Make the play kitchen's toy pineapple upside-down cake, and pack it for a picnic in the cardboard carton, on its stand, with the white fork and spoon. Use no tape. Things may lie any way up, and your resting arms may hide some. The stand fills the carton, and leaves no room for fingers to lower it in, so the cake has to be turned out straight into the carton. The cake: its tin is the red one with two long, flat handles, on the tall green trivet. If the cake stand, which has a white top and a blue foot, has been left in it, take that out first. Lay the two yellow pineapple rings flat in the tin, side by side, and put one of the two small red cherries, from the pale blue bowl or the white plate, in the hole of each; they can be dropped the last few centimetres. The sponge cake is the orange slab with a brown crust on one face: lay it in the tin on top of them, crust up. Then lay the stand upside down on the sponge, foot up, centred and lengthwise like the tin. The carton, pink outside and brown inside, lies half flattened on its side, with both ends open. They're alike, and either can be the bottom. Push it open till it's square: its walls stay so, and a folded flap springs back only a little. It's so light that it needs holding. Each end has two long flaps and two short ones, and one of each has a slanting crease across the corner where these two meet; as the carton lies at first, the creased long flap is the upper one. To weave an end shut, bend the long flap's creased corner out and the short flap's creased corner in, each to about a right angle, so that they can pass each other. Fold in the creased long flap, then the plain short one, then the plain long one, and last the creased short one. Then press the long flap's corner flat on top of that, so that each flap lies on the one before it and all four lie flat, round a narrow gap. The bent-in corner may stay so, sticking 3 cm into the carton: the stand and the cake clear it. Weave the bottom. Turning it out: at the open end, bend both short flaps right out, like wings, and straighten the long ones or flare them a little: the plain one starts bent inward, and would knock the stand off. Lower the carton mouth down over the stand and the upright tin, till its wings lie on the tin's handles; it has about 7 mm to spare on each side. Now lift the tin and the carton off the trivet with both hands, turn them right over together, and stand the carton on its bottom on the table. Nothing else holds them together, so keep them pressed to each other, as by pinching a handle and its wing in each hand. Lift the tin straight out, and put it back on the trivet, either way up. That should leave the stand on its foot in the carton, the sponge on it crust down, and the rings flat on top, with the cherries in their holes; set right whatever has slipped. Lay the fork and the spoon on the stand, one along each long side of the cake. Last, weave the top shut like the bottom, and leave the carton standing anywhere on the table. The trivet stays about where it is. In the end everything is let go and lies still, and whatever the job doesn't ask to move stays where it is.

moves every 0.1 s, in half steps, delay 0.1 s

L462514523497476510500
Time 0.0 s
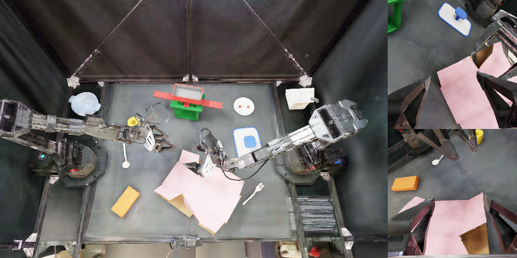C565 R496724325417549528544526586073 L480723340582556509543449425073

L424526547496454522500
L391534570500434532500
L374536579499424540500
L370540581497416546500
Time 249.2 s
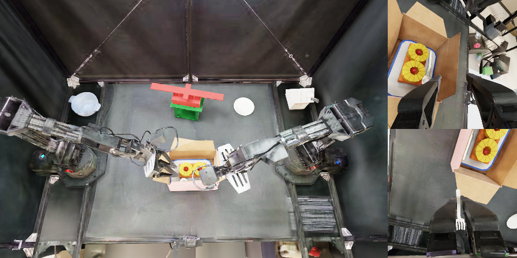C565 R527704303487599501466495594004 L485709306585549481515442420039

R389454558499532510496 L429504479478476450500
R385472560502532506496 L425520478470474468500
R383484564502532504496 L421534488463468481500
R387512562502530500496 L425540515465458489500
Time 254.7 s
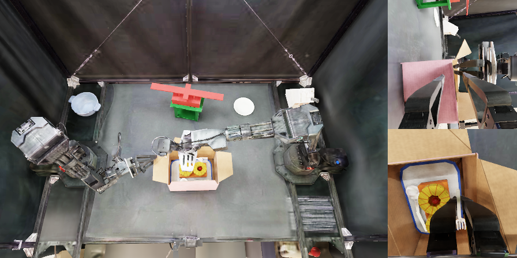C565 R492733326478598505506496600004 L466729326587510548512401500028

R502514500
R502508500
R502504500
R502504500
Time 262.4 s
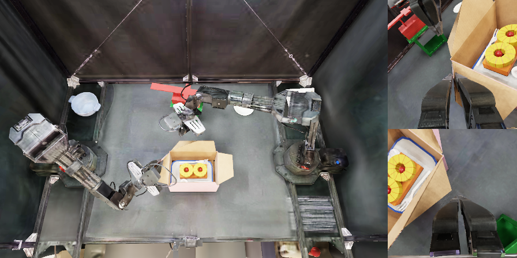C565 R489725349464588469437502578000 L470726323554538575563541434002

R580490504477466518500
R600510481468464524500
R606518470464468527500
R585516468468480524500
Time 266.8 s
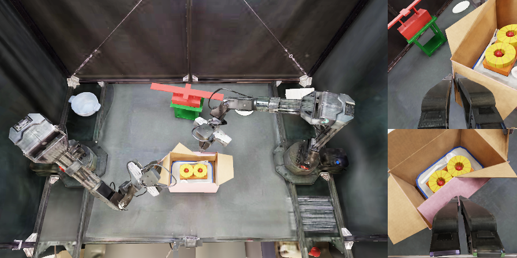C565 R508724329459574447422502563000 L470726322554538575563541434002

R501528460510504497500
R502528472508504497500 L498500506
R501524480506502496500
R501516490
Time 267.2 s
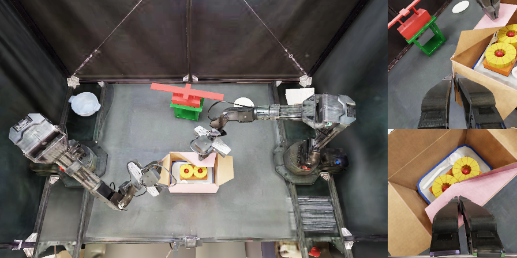C565 R507728323459577451424500565000 L470726322554538575563541434002

R502516494
R506498502
R507480511
R516452525
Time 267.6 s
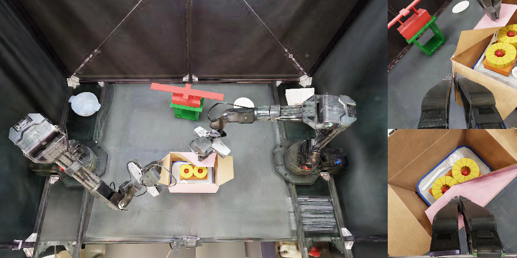C565 R508728322459577452425501566000 L470726322554538575563541434002

R519424545
R528414558502500504500
R536420561500500504500
R554470554483490507500
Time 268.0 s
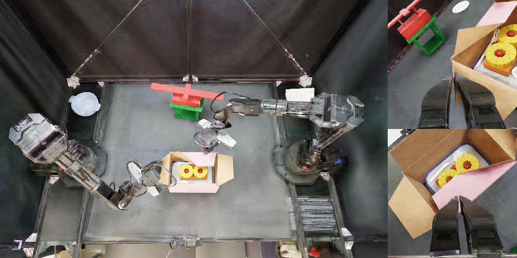C565 R513719327462578450423503564000 L470726322554538575563541434002

R569516549469480512500
R583552548448486520500
R589570543434494525500
R587572538425516533500
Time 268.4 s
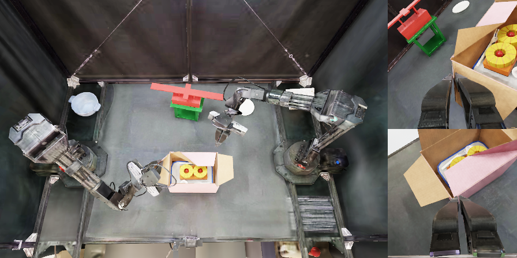C565 R526722335462562432415507553000 L470726322554538575563541434002

R582564536421532536500
R567548521430544531500
R554538504438546526500
R533522460461530513500
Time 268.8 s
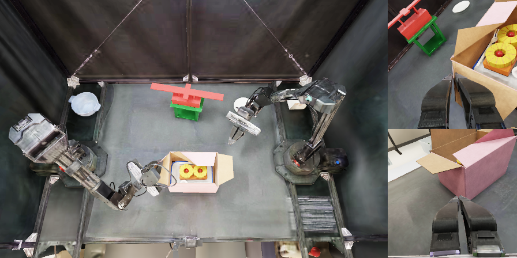C565 R539734341440520423424513563000 L470726323554538575563541434002

R518510425480516505500
R502502414492506499500
R494502413
R485500431
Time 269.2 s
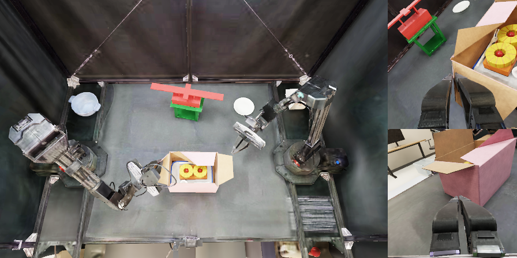C565 R541736330431508428430518570000 L470726323554538575563541434002

R478500444
R475500452
R475500456
R486502469
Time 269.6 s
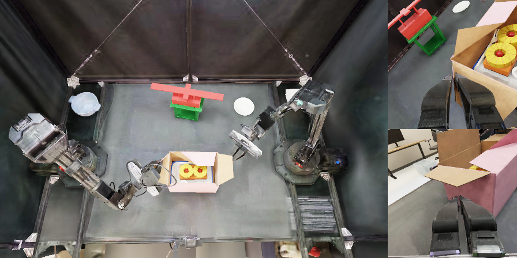C565 R536736322430508429431518570000 L470726323554538575563541434002

R497502484
R502500494
R504500494
R506502494
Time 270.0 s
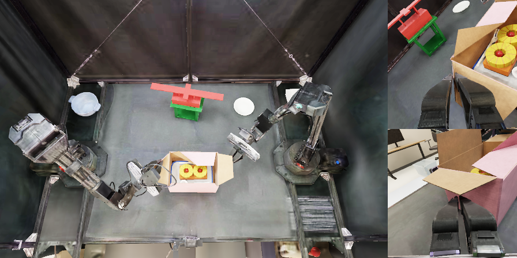C565 R534736319430508429431518570000 L470726323554538575563541434002

R509502493
R506500494
R506500494
R509500493
R506502494
R506502494
R509500493
R509500493
R506502494
R506502494
R506500494
R506500494
R506500494
R509502493
R506502494
R506502494
R506500494
R506500494
R506502494
R506502494
R505488488
R505474482502498498500
R503456482513496493500
R499446484521496487500
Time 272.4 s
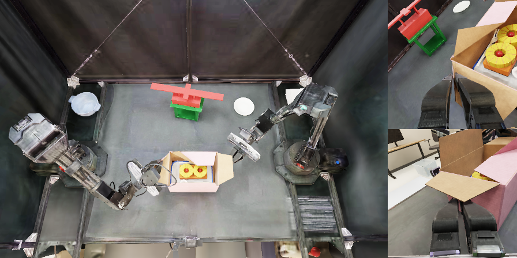C565 R534733318431509429431518570000 L470726323554538575563541434002

R487444489531496484500
R472448494535496485500
R454460499537496487500
R444472500535496487500
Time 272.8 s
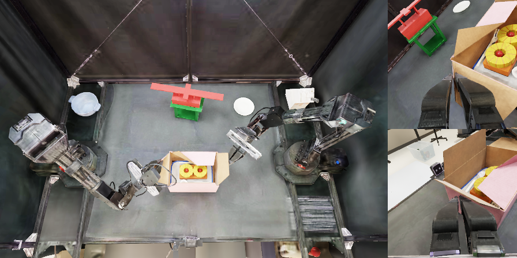C565 R531724316434528430431514571000 L470726323554538575563541434002

R438490503537496483500
R433502505542498479500
R437514505542498479500
R441522506540498481500
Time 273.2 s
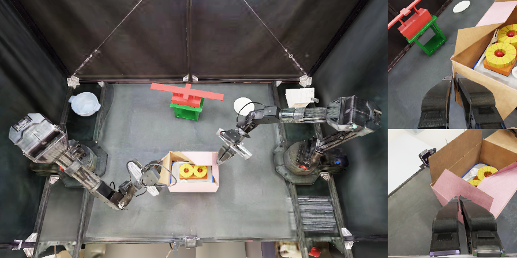C565 R522723316441551438431508572000 L470726323554538575563541434002

R455526507531498484500
R465524507527498490500
R475522508521498491500
R479518509517500493500
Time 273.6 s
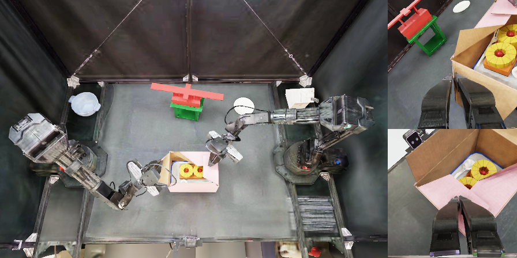C565 R516727316448567447430503572000 L470726323554538575563541434002

R485512507510500497500
R490510505508500499500
R496494506
R502482506
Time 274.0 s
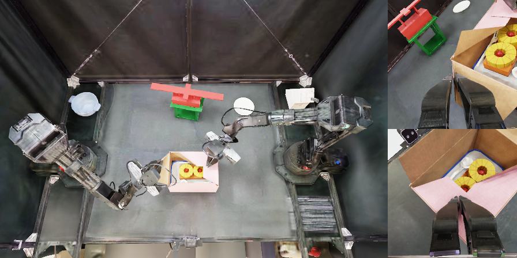C565 R515728316450570450430501571000 L470726323554538575563541434002

R506450504
R508418505
R503402482504506494500
R501404460505510486500
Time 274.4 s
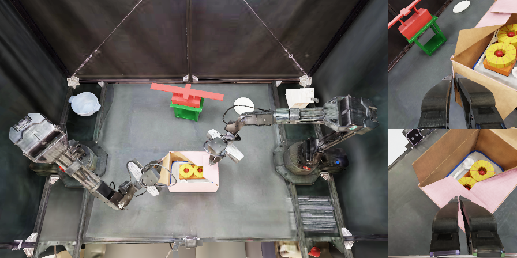C565 R517721316452573451431503572000 L470726323554538575563541434002

R499418434510518479500
R500430422516526473500
R497446426520538475500
R493458435521546482500
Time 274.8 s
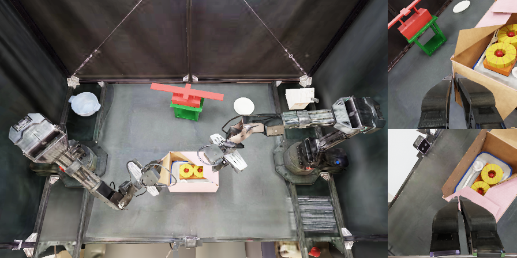C565 R519709305460583461445512582000 L470726323554538575563541434002

R488474449521558487500
R483482459523564494500
R476492466522570504500
R472500470523574512500
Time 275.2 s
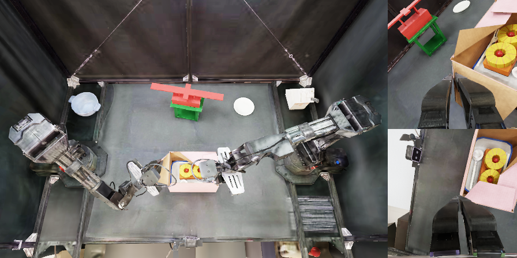C565 R519706295461591486482507598000 L470726323554538575563541434002

R470510476522574524500
R468516478522574534500
R465528479521570544500
R463534481522566552500
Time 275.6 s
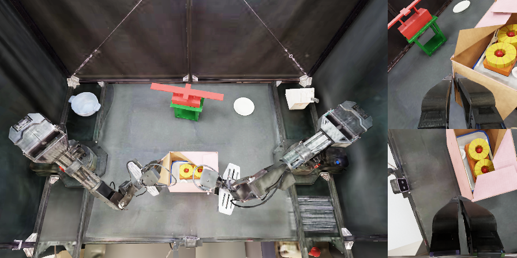C565 R517712290454586519532497595000 L470726323554538575563541434002

R469538492521550548500
R476542500519534541500
R483528509512516525500
R487510509507504513500
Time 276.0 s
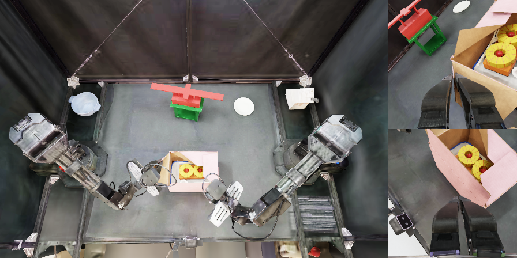C565 R513720289445571544561500579000 L470726323554538575563541434002

R492498505504498506500
R492494503504498506500
R492494503
R492492501
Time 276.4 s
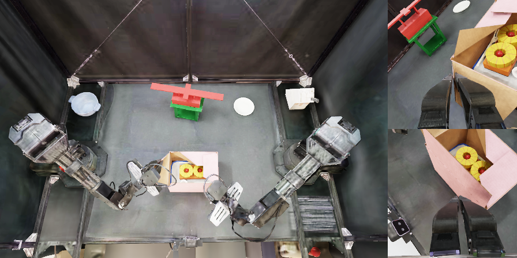C565 R513722290443569546562499578000 L470726323554538575563541434002

R492492499
R492492499
R492492499
R492492499
R492492499
R492492499
R492492499
R492492499
R492492499
R492492499
R492492499
R492492499
R492492499
R492492499
R492492499
R492492499
R492492499
R492492499
R494494500
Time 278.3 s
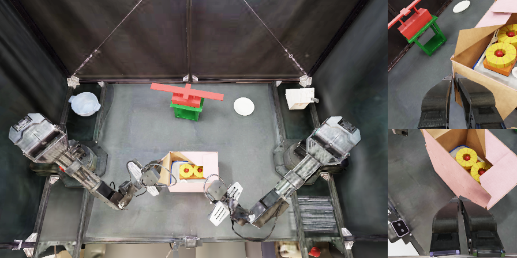C565 R512722290443568546562499578000 L470726323554538575563541434002

R496496500
hold
hold
hold
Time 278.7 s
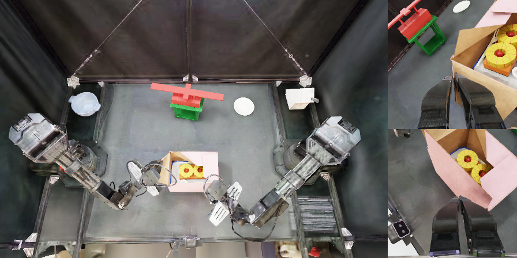C565 R512721290442567546562499579000 L470726323554538575563541434002

R499496514
R500494526
R500494548496498498500
R499492564494496496500
R499502570494494494500
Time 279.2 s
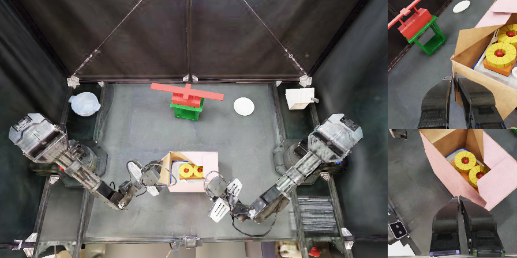C565 R512721294441568544560500580000 L470726323554538575563541434002

R501512564495492492500
R502524558495492492500
R502532554495494492500
R501532542495494492500
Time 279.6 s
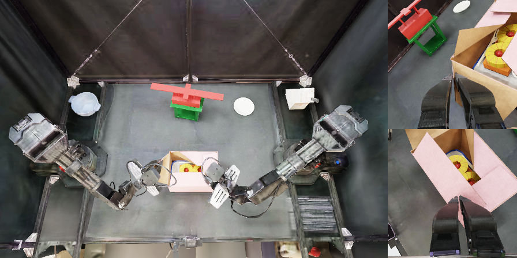C565 R512723303442572538555501583000 L470726323554538575563541434002

R502532534496496494500
R502522524
R503518518
R503512516 L502500498500500498514
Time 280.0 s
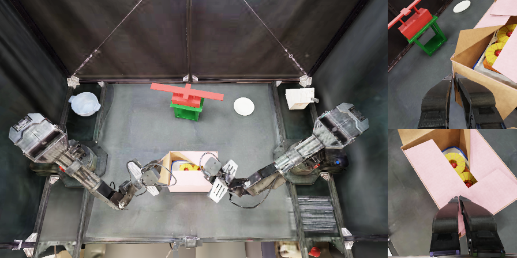C565 R512727306442574534553502585000 L470726323554538575563541434002

R503510514 L500500500500500500512
R505510514 L498498502500500500508
R503510514
R503510514 L494496498
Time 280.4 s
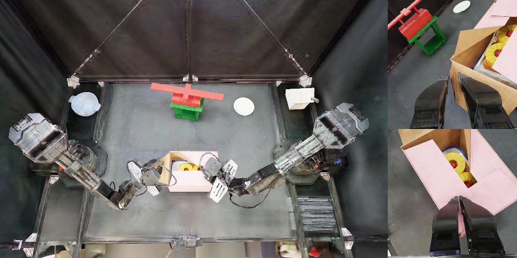C565 R512727306441573534552502585000 L470726323554538575563541434013

R503510514 L489492491
R505510514 L478480474498500498500
R505510514 L471472458498500496500
R503508512 L458470445490500473500
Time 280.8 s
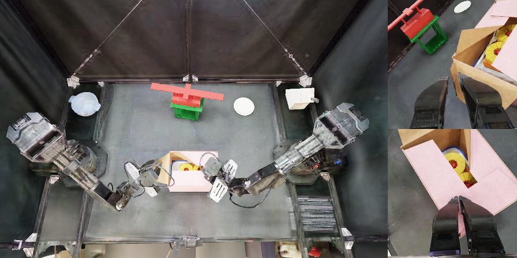C565 R512727306441573534552502585000 L468725321554538576564540434013

R503508512 L452470438482500451500
R503508512 L444500438482508439494
R503510512 L440530441491514437494
R505510512 L448562448506520450490
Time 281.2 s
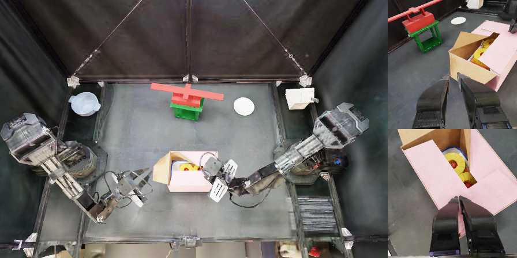C565 R512727306441573534552502585000 L460722310565527571571511431008

R503506510 L455578457517522463494
R503506508 L492564475520518479500
R503508508 L525546490517512489500
R503506508 L543524511510506497500
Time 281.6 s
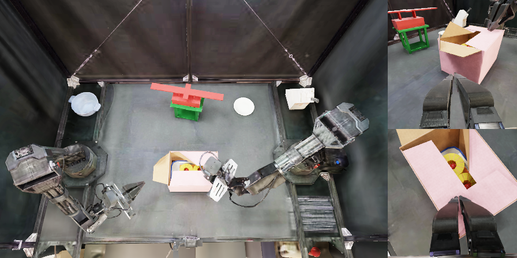C565 R512727307442573534552502585000 L455733302577508563563500423000

R503508508 L548510524
R503506508 L546504529
R503508508 L542504531
R503508508 L530504526
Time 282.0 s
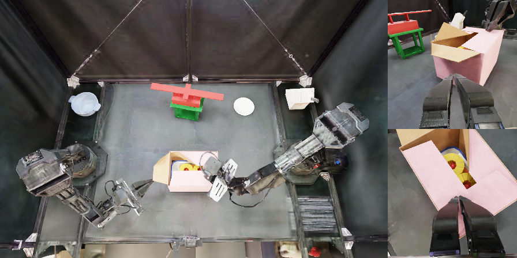C565 R512727307442573534552502585000 L463735306578505562562502421000

R503508508 L520504522
R503506508 L511504513
R503506508 L503504508
R503506508 L498504506
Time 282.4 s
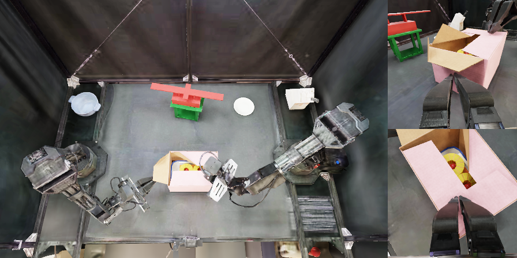C565 R512727307442573534552502585000 L467735308579505562562501421000

R503506508 L498504506
R503506508 L498504506
R503508508 L498504506
R503508508 L498504506
R503508508 L498504506
R503506508 L498504506
R503508508 L498502504
R503508508
R503506508
R503508508
R503506508
R503508508 L500486502498498502500
R503508508 L502468500496500506500
R503508508 L508448501489500513500
R503506508 L514438501483500519500
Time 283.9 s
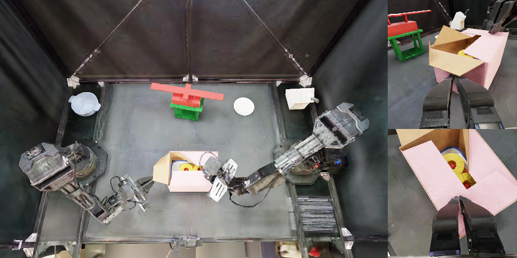C565 R512727307442573534553502585000 L467732309578508562562503422000

R503508508 L528442504478498520500
R503508508 L542448499476500520500
R503506508 L556464496476498520500
R503506508 L565474493477498518500
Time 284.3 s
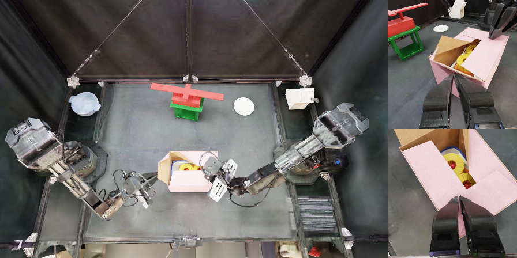C565 R512727307442573534553502585000 L471725310575526561562505422000

R503508508 L567490491477498516500
R503508508 L567500491477498516500
R503506508 L557510490479498514500
R504508506 L547516489483498511500
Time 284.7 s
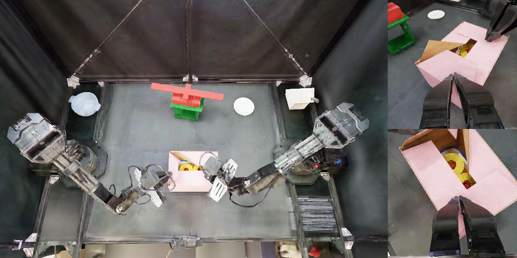C565 R512727307442573534553502585000 L481725310569543559563504423000

R503506508 L535518491487498509500
R504506506 L527516490489500507500
R503508508 L521510489492500503500
R503508508 L517508491494500502500
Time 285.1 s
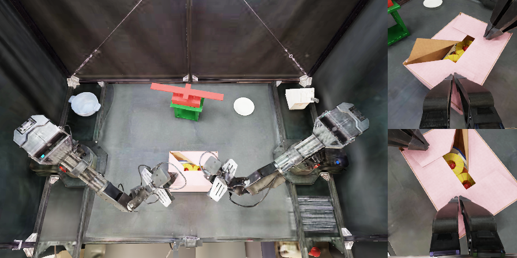C565 R512728307442574535553502585000 L486729309565551557565503424000

R502498504 L511506491
R502490502 L509504493
R501472518501498488500 L507504490
R496452530499494482500 L507506490
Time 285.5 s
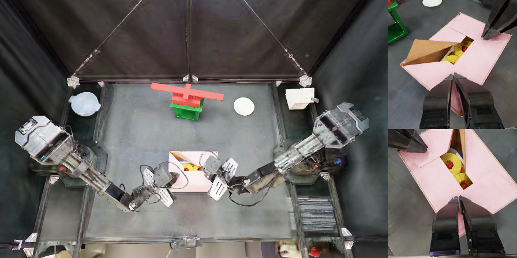C565 R513728308444575535553499585000 L487729309564551557565503424000

R486450553494484471500 L507506490
R481456567489474465500 L507506490
R475466566483464465500 L507506490
R474470558476458470500 L507506490
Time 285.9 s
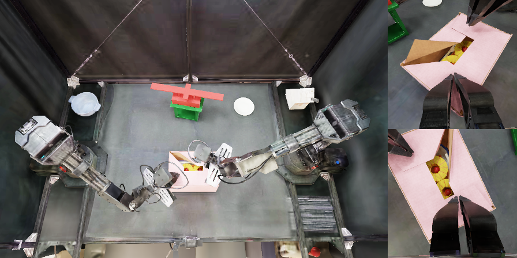C565 R512723319458586528539489592000 L487729309564551557565503424000

R469474544471448480500 L507504490
R463482535469442486500 L507504490
R458484527468436500500 L507506490
R454486521465432509500 L507506490
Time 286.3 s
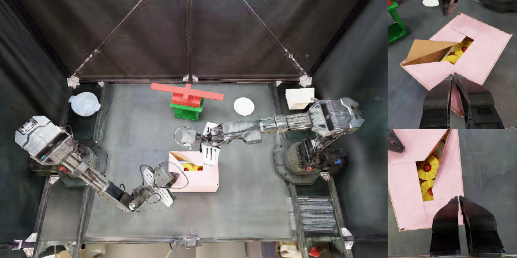C565 R508721330467594502503499600000 L487729309564551557565503424000

R449486514466432524500 L507504490
R445486512468432532500 L507504490
R443488506469432544500 L507504490
R440488504470434552500 L507504490
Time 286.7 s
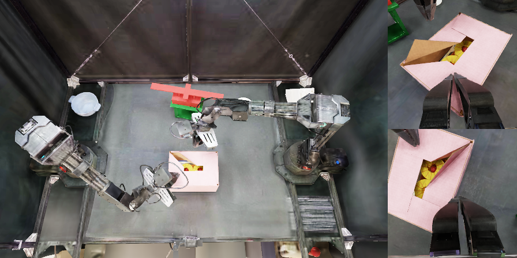C565 R501722335463588470457513590000 L487729309564551557565503424000

R440490500474446558500 L507506490
R444492496478454559500 L507506490
R461494487483474541500 L507504490
R475498480488488521500 L507504490
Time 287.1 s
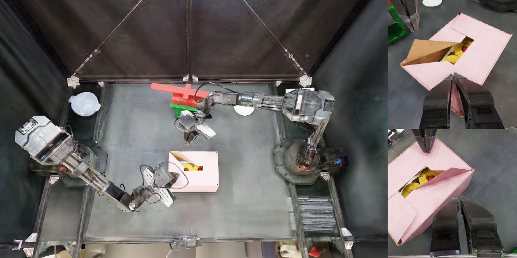C565 R493724337453570446427503568000 L487729309564551557565503424000

R487494481493496510500 L507506490
R491490485496498506500 L507504490
R493490485496500506500 L507504490
R493490485 L507504490
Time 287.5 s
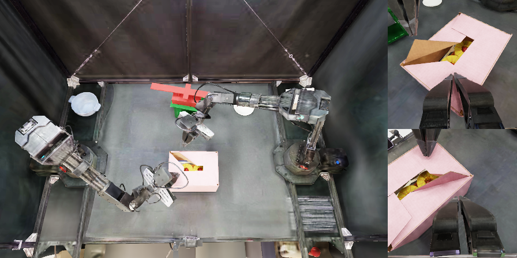C565 R491724336451565442425501566000 L487729309564551557565503424000

R493488487 L507504490
R495488488 L507504490
R493488487 L507504490
R495488488 L505506490
R495486488 L507506490
R493486489 L507504490
R493486489 L507504490
R493486489 L507504490
R493486489 L507504490
R493486489 L507504490
R493486489 L507504490
R493486489 L507504490
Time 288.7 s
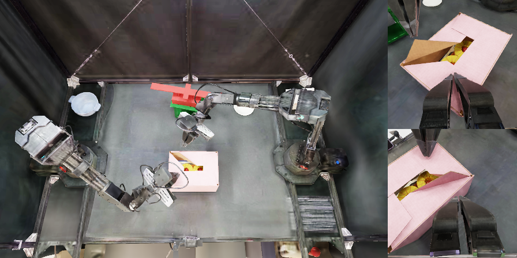C565 R491725336451565442425502566000 L487729309564551557565503424000

R495488490 L507504490
R495490490 L507504490
R497490490 L507504490
R497492492 L507504490
R497492492 L507504490
R497492492 L507504490
R497492492 L507504490
R497492492 L507504490
R497492490 L507504490
R489490479 L507504490
R484486469 L507504490
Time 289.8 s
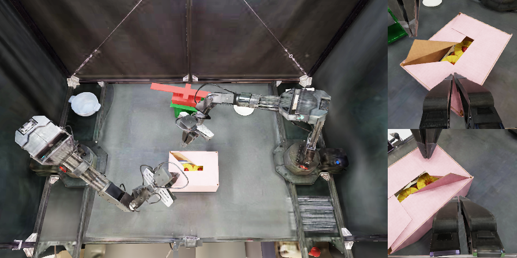C565 R491724335450564442425501566000 L487729309564551557565503424000

R475484452 L507504490
R468486444 L507504490
R468496446500500502500 L507504490
R471502452 L507504490
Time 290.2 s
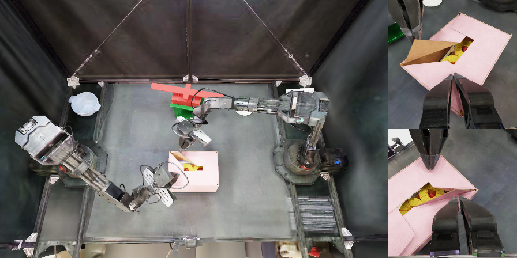C565 R487724329450564442425501566000 L487729309564551557565503424000

R479504464500504502500 L507504490
R480504472 L507504490
R484508475 L507504490
R488510477 L507504490
